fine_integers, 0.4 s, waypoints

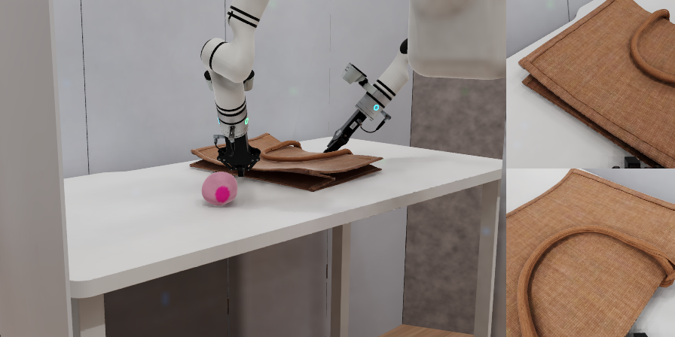R 437 -154 19, 46 44 -77, 69 -72 0, 0. L 433 136 19, 40 -50 -77, -78 -62 0, 0. Camera -639 1169 322, 69 -69 -19, -71 -71 0
43675,-15406,1888,-25417,-10173,-9222,0,43316,13626,1872,24380,-11695,8788,0

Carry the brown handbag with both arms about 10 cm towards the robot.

43776,-14081,2065,-25386,-10184,-9283,0,43399,12408,2004,24381,-11630,8823,0
